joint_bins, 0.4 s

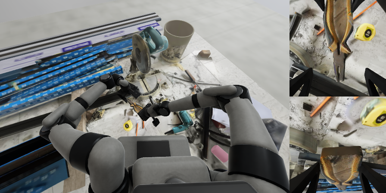R joints -78 19 -110 -99 -80 -8 -26, 347 64 193, 35 37 -86, -71 70 2, 56. L joints -42 52 -45 -102 -13 -11 -86, 423 146 261, -21 -21 -96, -74 67 2, 75. Camera 57 79 946, 48 -4 -88, -2 -100 3

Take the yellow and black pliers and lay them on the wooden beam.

128 128 128 128 128 128 128 44 128 128 128 128 128 128 128 217
